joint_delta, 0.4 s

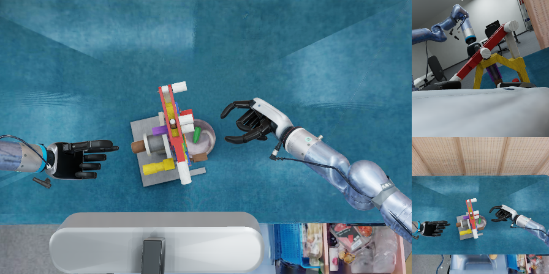R joints 45 -50 36 -106 24 -1 -19, 399 -77 294, -13 99 1, 89 12 -45, 54, tips -19 87 125, -34 127 145, -35 76 91, -47 74 74, -61 70 60. L joints -31 -68 -77 -78 -118 81 -284, 355 176 271, 44 -90 0, 0 0 -100, 53, tips 11 89 128, 30 128 149, 31 83 91, 43 84 73, 56 79 58. Camera 235 -33 1152, 16 0 -99, 1 -100 0

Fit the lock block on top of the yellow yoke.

done
